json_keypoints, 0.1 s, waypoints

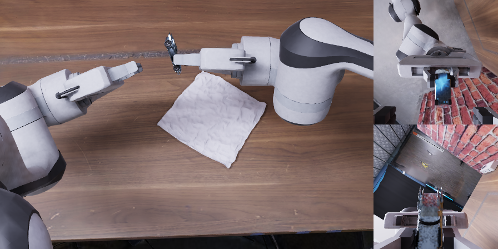R 546 33 313, 7 100 0, 51 -4 -86, 26. L 530 116 318, 28 -94 18, 51 -1 -86, 78. Camera 81 42 1048, 42 -2 -91, -5 -100 0
{"right": {"points": [537.8, -86.9, 313.0, 534.2, 33.7, 332.7, 557.9, 32.0, 293.0]}, "left": {"points": [495.5, 228.6, 296.1, 554.5, 115.1, 275.3, 504.9, 116.2, 359.9]}}

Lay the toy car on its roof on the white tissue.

{"right": {"points": [516.5, -78.2, 311.0, 509.3, 41.9, 329.8, 529.8, 41.7, 294.3]}, "left": {"points": [494.9, 225.8, 294.7, 553.8, 112.6, 271.9, 504.6, 112.4, 356.7]}}
